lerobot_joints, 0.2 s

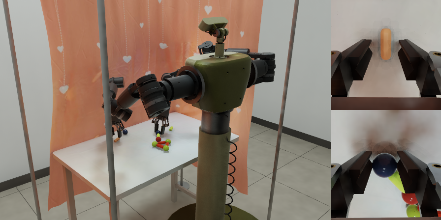R joints -4 113 -31 -36 -62 -62 -53, 483 -39 32, 0 17 -99, -96 -29 -5, 33. L joints -143 -93 139 -52 -40 84 24, 587 210 45, 9 -17 -98, -89 -46 0, 36. Camera -988 1149 863, 72 -60 -34, -64 -77 0
{"right_j1.pos": -3.8, "right_j2.pos": 112.8, "right_j3.pos": -30.8, "right_j4.pos": -36.5, "right_j5.pos": -61.6, "right_j6.pos": -62.1, "right_j7.pos": -53.2, "right_grip.pos": 43, "left_j1.pos": -143.4, "left_j2.pos": -92.7, "left_j3.pos": 138.8, "left_j4.pos": -52.4, "left_j5.pos": -40.4, "left_j6.pos": 84.0, "left_j7.pos": 24.1, "left_grip.pos": 47}

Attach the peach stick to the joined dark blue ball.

{"right_j1.pos": -3.9, "right_j2.pos": 113.3, "right_j3.pos": -30.5, "right_j4.pos": -35.5, "right_j5.pos": -61.5, "right_j6.pos": -62.7, "right_j7.pos": -53.2, "right_grip.pos": 33, "left_j1.pos": -143.0, "left_j2.pos": -94.1, "left_j3.pos": 139.4, "left_j4.pos": -49.0, "left_j5.pos": -39.5, "left_j6.pos": 81.7, "left_j7.pos": 24.6, "left_grip.pos": 47}
